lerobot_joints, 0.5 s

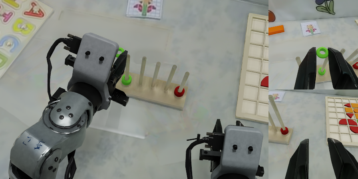R joints -15 -30 13 -33 43 42 -28, 319 -130 88, 90 11 -42, 13 -99 0, 25. L joints -40 3 -3 -27 -11 74 11, 381 70 132, 89 -18 -41, -19 -98 0, 17. Camera 117 -24 711, 34 9 -94, 24 -97 0
{"right_j1.pos": -15.1, "right_j2.pos": -29.5, "right_j3.pos": 13.3, "right_j4.pos": -33.1, "right_j5.pos": 43.3, "right_j6.pos": 42.4, "right_j7.pos": -28.0, "right_grip.pos": 30, "left_j1.pos": -39.6, "left_j2.pos": 2.6, "left_j3.pos": -3.0, "left_j4.pos": -27.4, "left_j5.pos": -11.2, "left_j6.pos": 74.0, "left_j7.pos": 11.0, "left_grip.pos": 21}

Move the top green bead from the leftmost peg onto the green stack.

{"right_j1.pos": -15.1, "right_j2.pos": -29.5, "right_j3.pos": 13.3, "right_j4.pos": -33.1, "right_j5.pos": 43.3, "right_j6.pos": 42.4, "right_j7.pos": -28.0, "right_grip.pos": 30, "left_j1.pos": -38.2, "left_j2.pos": -2.3, "left_j3.pos": -6.9, "left_j4.pos": -24.6, "left_j5.pos": -7.9, "left_j6.pos": 69.6, "left_j7.pos": 16.8, "left_grip.pos": 14}
